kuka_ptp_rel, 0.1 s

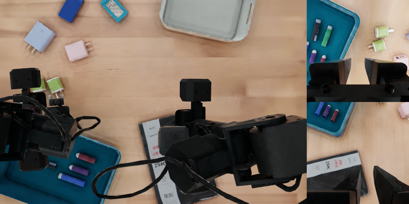R joints 15 99 92 -55 7 12, -76 -42 211, 1 49 -87, 100 -2 1, 16. L joints -11 84 64 -69 0 -16, -53 218 128, 1 -1 -100, 100 6 0, 23. Camera 4 -3 858, -4 -1 -100, -1 -100 1

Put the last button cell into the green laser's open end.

R: GRIP(15.8)
L: PTP_REL {A1 1.15, A2 -0.37, A3 0.08, A4 -0.22, A5 0.01, A6 0.33}
L: GRIP(23.8)
